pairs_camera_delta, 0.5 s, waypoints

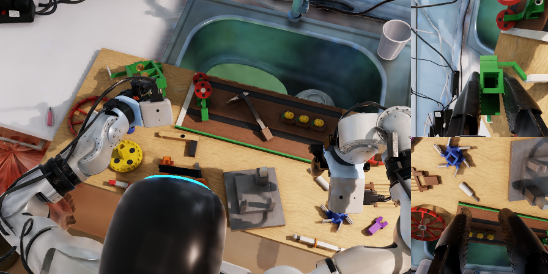R 208 60 777, -4 38 93, -100 -4 -3, 31. L -108 -99 909, 41 -52 75, 9 84 54, 20. Camera 860, 0 -47 -88

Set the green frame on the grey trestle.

R: position x=-77 y=-46 z=+2 rotation rx=+11.6 ry=-24.1 rz=+5.6 grip=+13 | L: position x=+0 y=-21 z=-46 rotation rx=-1.7 ry=+4.0 rz=-2.4 grip=-20
